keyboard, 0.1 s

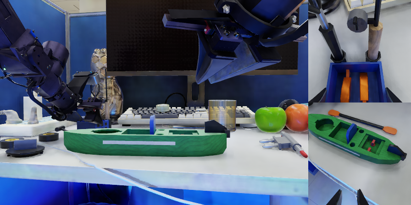R 67 -20 289, -30 58 75, 93 0 38, 17. L -169 73 619, 36 56 75, 90 -1 -43, 60. Camera 111, 0 4 100, 100 0 0

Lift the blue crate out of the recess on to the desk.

R> x1 L> d1 r3 w1 i1 z15
